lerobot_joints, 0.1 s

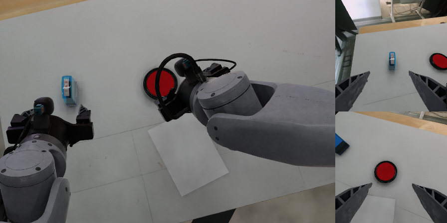R joints -65 -52 15 -88 73 23 -36, 380 -96 71, 48 16 -87, 33 -94 1, 78. L joints 104 -74 -69 -94 -19 34 12, 383 134 91, 64 -12 -76, -19 -98 0, 78. Camera 104 2 1007, 25 -6 -97, -25 -97 0
{"right_j1.pos": -65.3, "right_j2.pos": -52.0, "right_j3.pos": 15.3, "right_j4.pos": -88.3, "right_j5.pos": 72.6, "right_j6.pos": 22.7, "right_j7.pos": -35.7, "right_grip.pos": 100, "left_j1.pos": 104.3, "left_j2.pos": -73.5, "left_j3.pos": -69.4, "left_j4.pos": -94.4, "left_j5.pos": -19.4, "left_j6.pos": 33.6, "left_j7.pos": 11.9, "left_grip.pos": 100}

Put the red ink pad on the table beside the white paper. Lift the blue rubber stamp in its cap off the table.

{"right_j1.pos": -64.6, "right_j2.pos": -55.8, "right_j3.pos": 14.4, "right_j4.pos": -84.8, "right_j5.pos": 71.6, "right_j6.pos": 22.8, "right_j7.pos": -35.5, "right_grip.pos": 100, "left_j1.pos": 101.8, "left_j2.pos": -74.5, "left_j3.pos": -68.6, "left_j4.pos": -91.3, "left_j5.pos": -19.2, "left_j6.pos": 33.7, "left_j7.pos": 11.5, "left_grip.pos": 100}
